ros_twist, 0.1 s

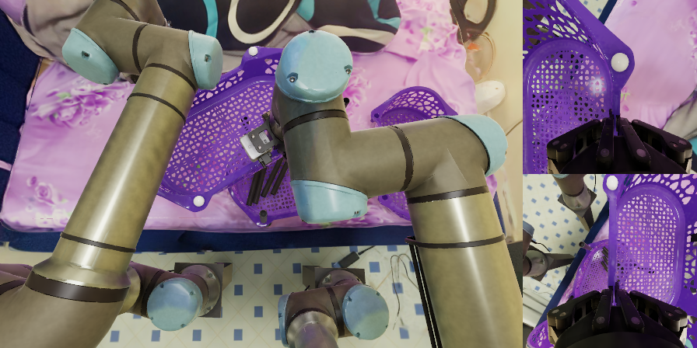R 353 -14 400, 10 7 -99, 82 56 12, 5. L 507 230 334, -11 -7 -99, 82 56 -13, 5. Camera 149 14 933, 26 2 -96, 3 -100 -1

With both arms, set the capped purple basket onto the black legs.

right_twist: {linear: {x: -0.019, y: -0.049, z: 0.004}, angular: {x: 0.01, y: 0.01, z: -0.09}}
right_gripper: {position: 0.000}
left_twist: {linear: {x: 0.002, y: -0.059, z: 0.005}, angular: {x: 0.00, y: 0.00, z: -0.10}}
left_gripper: {position: 0.000}
